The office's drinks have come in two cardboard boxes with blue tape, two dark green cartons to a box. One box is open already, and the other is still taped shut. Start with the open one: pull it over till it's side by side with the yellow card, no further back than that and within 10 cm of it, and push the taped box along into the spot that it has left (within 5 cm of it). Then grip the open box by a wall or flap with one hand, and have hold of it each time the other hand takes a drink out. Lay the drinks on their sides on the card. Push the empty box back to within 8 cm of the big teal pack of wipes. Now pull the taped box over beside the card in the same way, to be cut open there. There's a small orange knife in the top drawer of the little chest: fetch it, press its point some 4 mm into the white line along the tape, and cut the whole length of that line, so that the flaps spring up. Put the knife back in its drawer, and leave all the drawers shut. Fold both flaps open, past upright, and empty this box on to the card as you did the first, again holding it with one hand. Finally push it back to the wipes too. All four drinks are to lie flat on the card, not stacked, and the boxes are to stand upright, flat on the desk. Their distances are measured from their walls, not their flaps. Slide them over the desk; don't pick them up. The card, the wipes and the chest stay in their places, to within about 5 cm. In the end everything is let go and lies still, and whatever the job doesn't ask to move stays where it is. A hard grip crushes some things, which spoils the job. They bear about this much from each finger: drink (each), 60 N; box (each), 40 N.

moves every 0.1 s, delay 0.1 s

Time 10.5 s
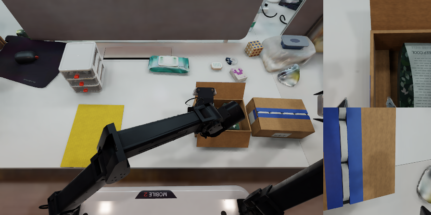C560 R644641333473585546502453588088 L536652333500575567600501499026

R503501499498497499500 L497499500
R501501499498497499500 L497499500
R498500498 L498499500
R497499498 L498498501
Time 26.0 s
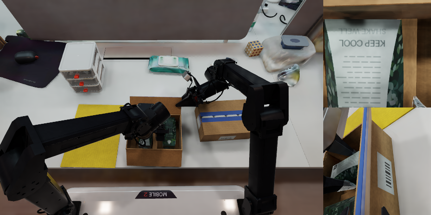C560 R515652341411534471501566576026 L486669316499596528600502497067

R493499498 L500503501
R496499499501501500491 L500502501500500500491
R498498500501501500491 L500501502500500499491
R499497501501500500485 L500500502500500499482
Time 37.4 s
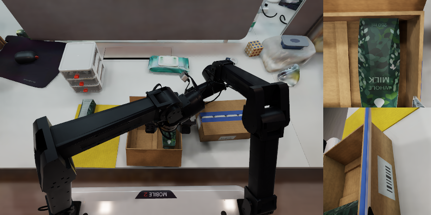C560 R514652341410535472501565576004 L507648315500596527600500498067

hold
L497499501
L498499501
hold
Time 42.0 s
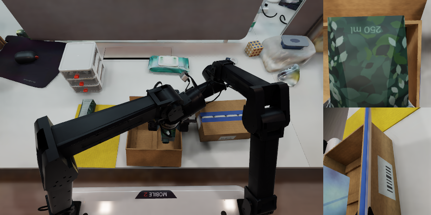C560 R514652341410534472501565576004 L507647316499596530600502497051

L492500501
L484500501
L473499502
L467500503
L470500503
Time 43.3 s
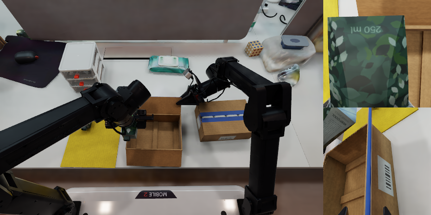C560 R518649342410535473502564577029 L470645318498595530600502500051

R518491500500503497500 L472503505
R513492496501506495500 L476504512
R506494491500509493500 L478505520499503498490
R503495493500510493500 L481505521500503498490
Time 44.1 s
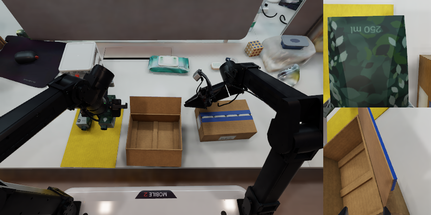C560 R524645337413549493527560575029 L448648331497595530600503501051

R501498492500514491500 L490524522500503497490
R501498494500512492500 L493523517499502498490
R501498494500513492500 L498528511499502498490
R502500492500515491500 L502535508500503498490
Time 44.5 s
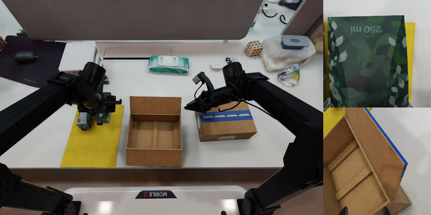C560 R525644333419558506545555570029 L444655337497595530600503501051

R501499494500512493500 L504531505500503497490
R502498495500513492500 L504526504500502498490
R503499491500516490500 L506525505501501497490
R502499489501518489500 L505522503
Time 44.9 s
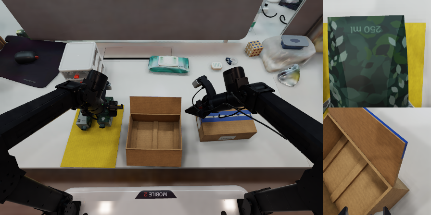C560 R526643329429567519562548562029 L443666338498595530600502500051

R501501491502519489500 L505515502
R499504492501519488500 L505507503
R497506493501520488500 L505505502
R497507494502520489500 L504504500499502498514
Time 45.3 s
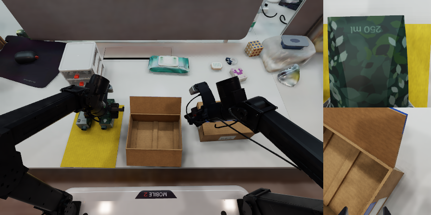C560 R525644323446577533580535549029 L444669338498595530600502500051

R497507494502521489500 L504504500499502498512
R497506495502521489500 L503503500499501499509
R498507494502521489500 L502503498
R499507493502521488500 L501490497
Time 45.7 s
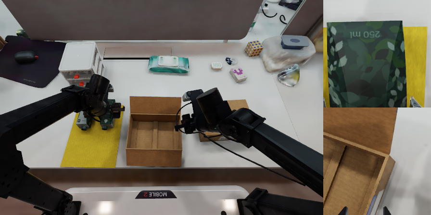C560 R523647319467583545593521531029 L444669339500595530600501499062

R498506493502521488500 L501476498
R500502498502515493500 L500481498
R502502498502513494500 L500483497
R500502498503513494500 L499483495
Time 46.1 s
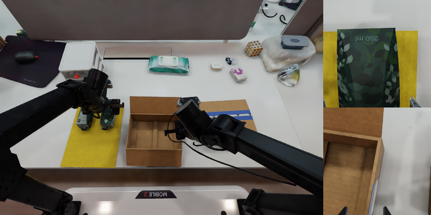C560 R521649316485585550599509514029 L445663339500595530600501499062

R499503496503512493500 L500479497
R501501500502509496500 L500487497
R502499502502507498500 L500491496
R502499502502505498500 L500491497
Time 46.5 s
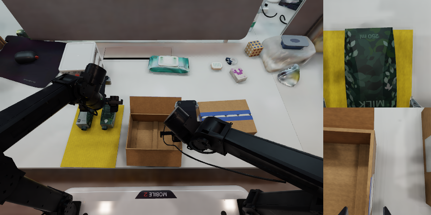C560 R521650314495586551600503505029 L445657339500596529600501498062

R501500501502504498500 L500489498
R501499502503504498500 L500490498
R501499502503504498500 L500491498
R501499502503504498500 L500491498
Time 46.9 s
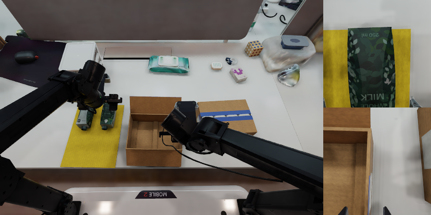C560 R521650313498585552600501503029 L445653339500596530600501498062

R501499502502504498500 L500491497
R501499503502503499500 L500493497
R501499503502502499500 L500496498
R501499503502502499500 L499498498
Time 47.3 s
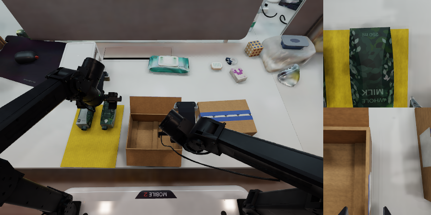C560 R520650313499585552600500501029 L445651339500596529600501498062

R501499503502502499500 L499499498
R501498503 L500499498
R500499502
hold
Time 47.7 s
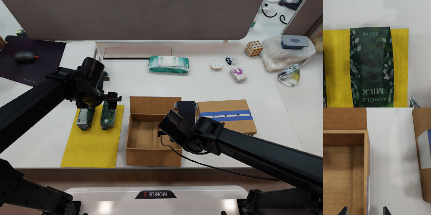C560 R521650314501585553600499499029 L445651339500596529600501498062

hold
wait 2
R499509502
R499519504
R499525505
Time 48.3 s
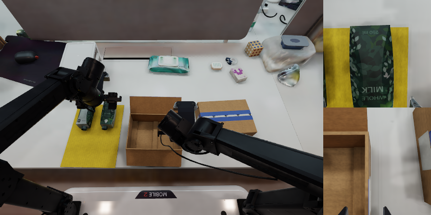C560 R520653314501584554600499499029 L445651338500596529600501498062

R499524505
R498521504
R499521503
R499513501500499501493
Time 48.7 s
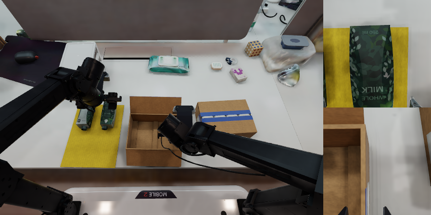C560 R520662316502584554600499498029 L445651338500596529600501498062

R499505500500499501493
R499501500500499501486
R499502499500499501486
R500502499499499501489
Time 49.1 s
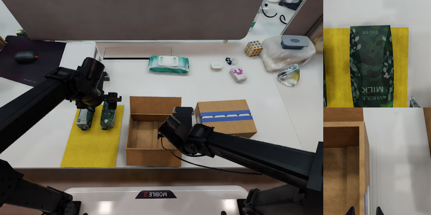C560 R520663317501584554600500498012 L445651338500596529600501498062

R500501499499499500492
R500500499499499500494
hold
hold
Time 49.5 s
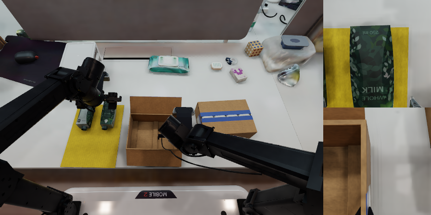C560 R520663316501584554600500499004 L445651338500596529600501498062

hold
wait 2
R500500503
R499500507
R498499519
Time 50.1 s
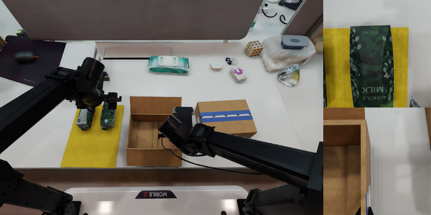C560 R520663317500585553600500499004 L445651338500596529600501498062

R497499529
R496500536
R495500539
R496500529
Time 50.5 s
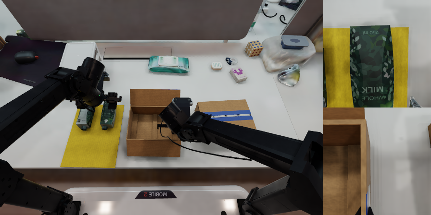C560 R519663329501585553600500499004 L445651338500596529600501498062

R497499529
R496500534
R497500529
R497499529
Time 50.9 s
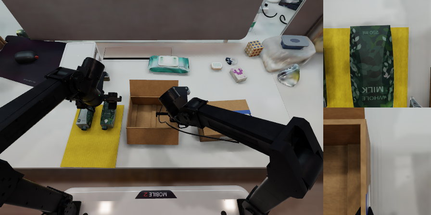C560 R518663340501585553600500499004 L445651338500596529600501498062

R496500534
R497500528
R498501528
R496500533501500500496
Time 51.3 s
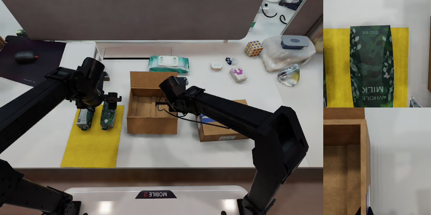C560 R517663351501585553600500499004 L445651338500596529600501498062

R497500528502500500514
R498500528501500500496
R496500534501500501494
R497500528
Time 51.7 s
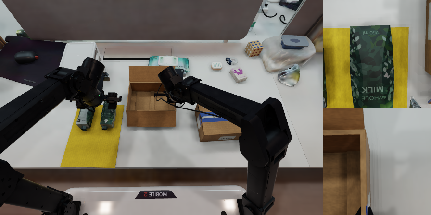C560 R515663363500585553600500500004 L445651338500596529600501498062

R499500528
R496500533
R497501525
R499501517
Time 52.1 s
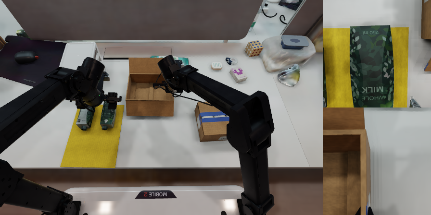C560 R515663374501584554600500499004 L445651338500596529600501498062

R498501515
R498501511500500500522 L496496502503500500493
R499501504500500500522 L492492504506499500493
R499501501500500500515 L483484509512499500486
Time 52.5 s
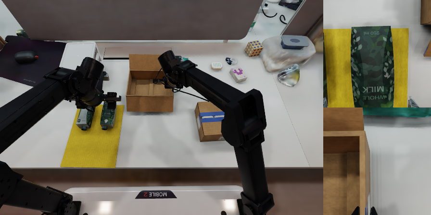C560 R515664377501585553600500499023 L443649339500595532600500499056

R498500502 L476478513515499500486
R498494501 L473475516518498501490
R498489499 L473476516518499501500
R499490498 L482485512512500501500
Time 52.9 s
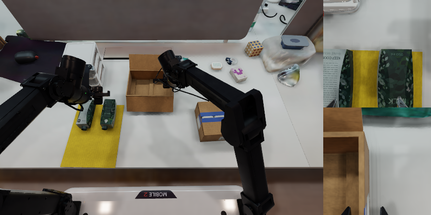C560 R515663377501585553600499499024 L433640343498586551600501503041

R499481496 L481487514512500500500
R499469494 L477488517513500500500
R499470495 L478488516512500500500
R505473488 L479489518513500500500
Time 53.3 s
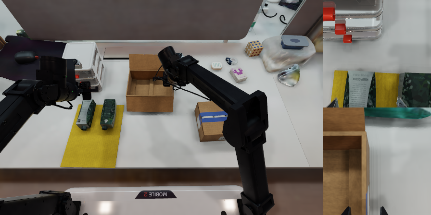C560 R514655375500585553600500500024 L424635348496577563600501506041

R511476481 L476490520513501500500
R510479484 L479490518511500501500
R509483485 L488492513509501500500
R510490483 L494497508506502500500
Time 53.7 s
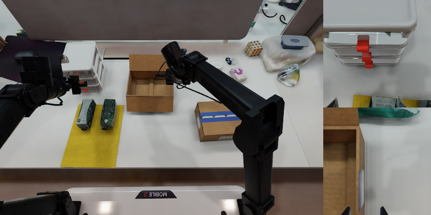C560 R518648369501585553600499500024 L417633353494569572600501507041

R510489485 L495497506504501500500
R508489489 L496496506504501500500
R507491491 L497497505503501500500
R505494494 L498498505503501500500
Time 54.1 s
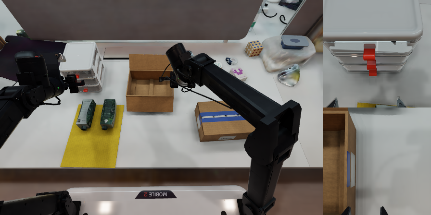C560 R522645363501585553600499500024 L414632354494567574600501507041

R504495496 L500499503
R503495496 L501500503
R504494496 L501500502
R504493496 L501500502
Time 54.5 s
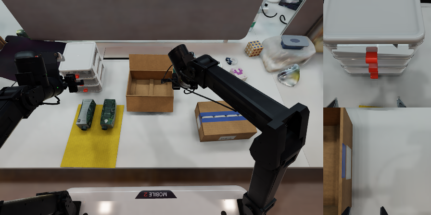C560 R523644361501585553600499500024 L414632354494566575600501507041

R504493496 L501500502
R503495498
R502497500
hold
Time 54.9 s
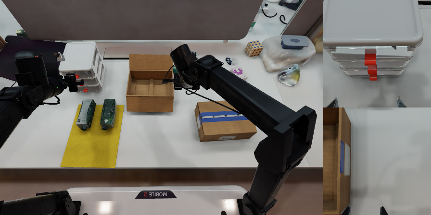C560 R524642360500585553600499500024 L414631355495565576600500506041

hold
hold
R505498499501498500540 L499505505
R510497497500494499540 L499510509
R518494495500488497540 L499518517
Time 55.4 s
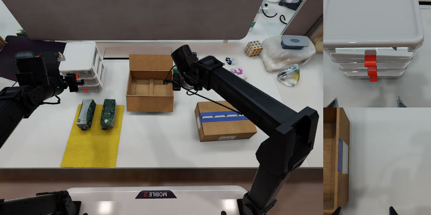C560 R526642359500585553600499502057 L414634356495565575600500506041

R524492492500482496530 L498522523
R528491491501479495517 L498522524
R528491491501478495506 L499518522
R527492491500477494500 L499511519
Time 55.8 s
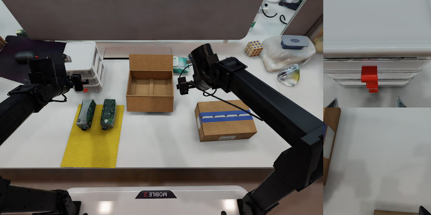C560 R538639355493585551597494524086 L413643364495567574600500506041

R526493490500477494500 L500507517
R527494488499476494500 L500503513
R527494487499476494500 L500502509
R527494487499476494500 L500498505501501500492
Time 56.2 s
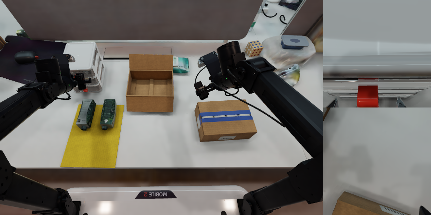C560 R550636352485586548586487549086 L413647369495566575600500506041

R527495487499476494500 L501497503501501500492
R526496486499476494500 L500497502501500500484
R526495486499476495500 L500497502501500500484
R523498486499476495500 L500498502500500500484
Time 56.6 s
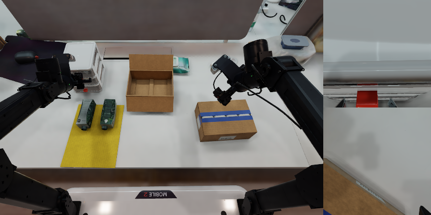C560 R562634347480589542569483571086 L413647369495566575600500506021

R522502485499476495500 L500498501500500500486
R520505484499476495500 L501499494500500500489
R519506484499476495500 L501500488500500500490
R519507483499476495500 L502499477500500500494
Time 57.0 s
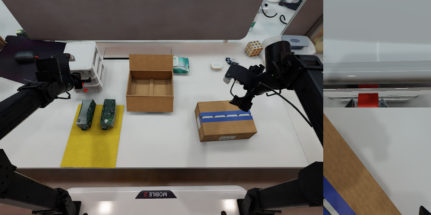C560 R572635342476591534546479587086 L413646368495565575600500506015

R519509483499476496500 L502500469500500500494
R519510483498476496500 L502500464500500500493
R518510483498476496500 L502499463
R518509483498477496500 L502499464
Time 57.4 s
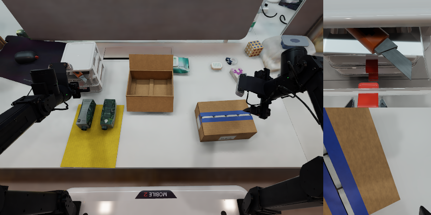C560 R581638336474593526519479596086 L414646355495565575600500506015

R516507486499480497500 L502499467
R510505490499485499500 L501499477
R504503494499490500500 L501499482
R501502496499493501500 L501499483
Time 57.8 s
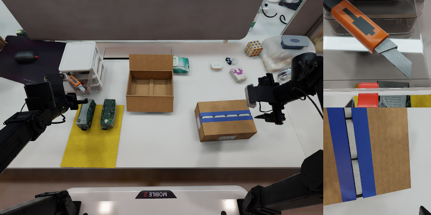C560 R587640332474595520499479598086 L415646344495565575600500506015

R501502497499495501500 L501499484
R501502497499496501500 L501499488
R500502497499497501500 L500499490
R499502498 L500499493
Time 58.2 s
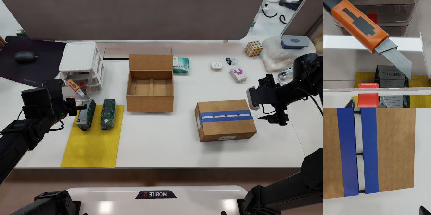C560 R588640331474595519494479598086 L415646339495565575600500506015

R499502498 L501499494
R498502498 L501499493
R498502499 L501499492
R498502499 L500499493
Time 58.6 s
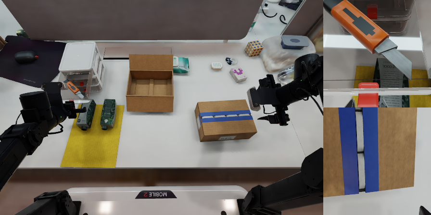C560 R588640331474595519493479598086 L415646336495565575600500506015

R498502499 L500499496
R498501499
R498500499
hold
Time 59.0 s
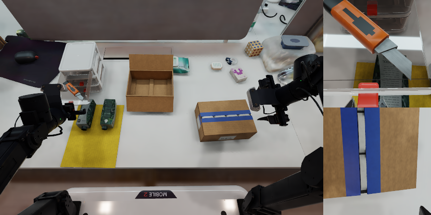C560 R588641331473595518493480598086 L415646336495565575600500506015

hold
hold
hold
R506505502499499500500
R512510503498499501500
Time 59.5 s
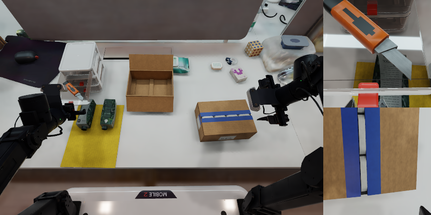C560 R588641331473595517493480598086 L415646335495565575600500506015

R520519504497499501500
R523524505496499500500
R520521506497499500500
R513524505
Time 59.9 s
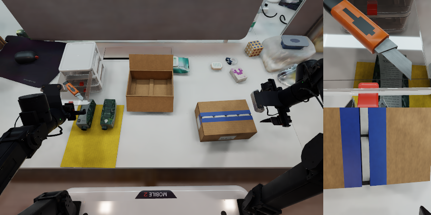C560 R595650333470595512493486599086 L415646335495565575600500506015

R509531503
R506531502499499499500
R500529503
R494529502
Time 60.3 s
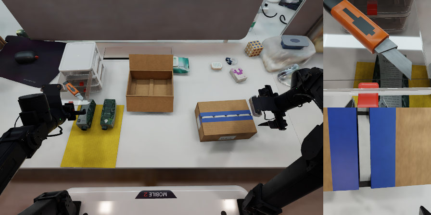C560 R597661333470595511492486599086 L415646335495565575600500506015

R482522503501496498500
R474512506501494498500
R467503508501490498500
R459500507500486501500
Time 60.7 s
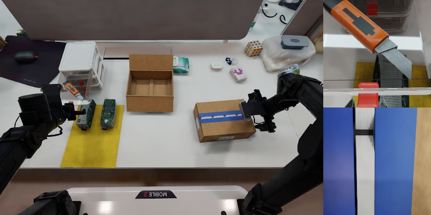C560 R589667335473596510485486598086 L415646335495565575600500506015

R468499504499488502500
R468499501499489502500
R464499499499489502500
R468499498499491502500
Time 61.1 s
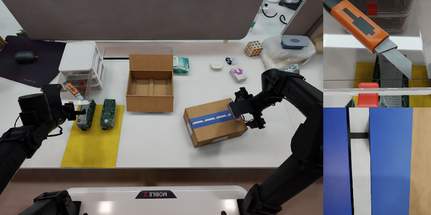C560 R578667337472596505470486594086 L415646335495565575600500506015

R467499493499494503500
R464499489499497503500
R468499490499497503500
R467498487499500503500
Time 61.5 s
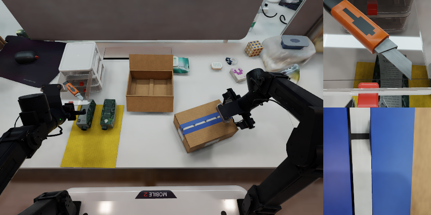C560 R567667335471596503463486592086 L415646335495565575600500506015

R466499485499503502500
R470498488499503503500
R470498486499506504500
R467498484499509503500
